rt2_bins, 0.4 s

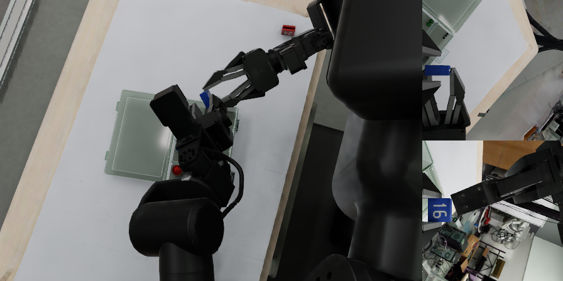R 258 -76 197, 71 69 -14, 68 -63 37, 30. L 262 -37 228, 21 -70 -68, -73 -57 37, 31. Camera 176 216 1103, 7 -22 -97, -96 -29 0

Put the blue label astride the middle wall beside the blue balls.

0 128 128 128 128 128 128 197 130 122 122 128 128 128 177
